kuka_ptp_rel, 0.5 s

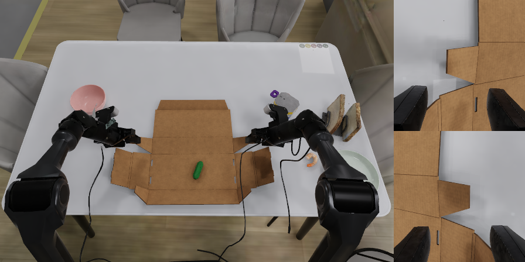R joints -4 110 -78 37 54 -25, 417 -220 77, 22 46 -86, 5 -89 -46, 50. L joints 3 114 -79 -37 55 24, 421 212 73, 20 -46 -87, -6 -89 46, 49. Camera -3 -5 896, 49 -1 -87, -1 -100 1

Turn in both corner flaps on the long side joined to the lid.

R: PTP_REL {A1 0.00, A2 0.03, A3 -0.14, A4 0.06, A5 0.32, A6 0.32}
R: GRIP(50.0)
L: PTP_REL {A1 -0.10, A2 -0.18, A3 0.01, A4 0.24, A5 0.05, A6 -0.61}
L: GRIP(50.1)
